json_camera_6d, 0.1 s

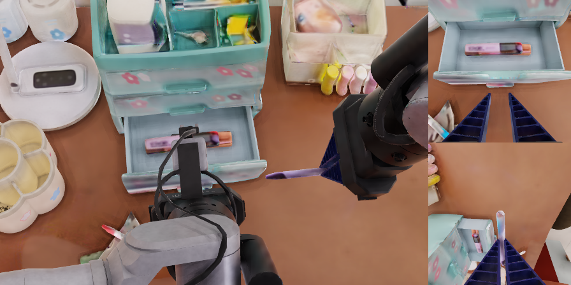R 148 35 766, -20 30 93, 11 95 -28, 8. L -27 74 857, -8 -27 96, 99 -11 5, 30. Camera 859, 0 -44 -90
{"right": {"position": [0.148, 0.035, 0.766], "rotation": [0.974, -0.051, 0.221, 0.113, 0.954, -0.279], "gripper": 0.008}, "left": {"position": [-0.027, 0.074, 0.857], "rotation": [-0.093, -0.957, -0.274, 0.993, -0.110, 0.048], "gripper": 0.030}}

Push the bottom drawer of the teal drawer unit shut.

{"right": {"position": [0.148, 0.035, 0.766], "rotation": [0.974, -0.051, 0.221, 0.113, 0.953, -0.279], "gripper": 0.000}, "left": {"position": [-0.027, 0.074, 0.857], "rotation": [-0.095, -0.957, -0.273, 0.993, -0.112, 0.049], "gripper": 0.033}}
